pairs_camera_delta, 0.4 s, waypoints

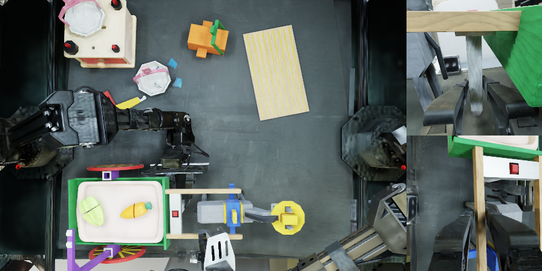R -1 234 699, -41 -26 87, -6 -95 -31, 12. L -58 180 788, 1 100 -9, -100 1 9, 16. Camera 852, -1 -3 -100

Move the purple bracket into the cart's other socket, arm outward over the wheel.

R: position x=+3 y=+1 z=+4 rotation rx=+0.0 ry=+0.1 rz=+0.0 grip=+11 | L: position x=+2 y=+1 z=+2 rotation rx=-0.3 ry=-0.6 rz=+0.2 grip=+15
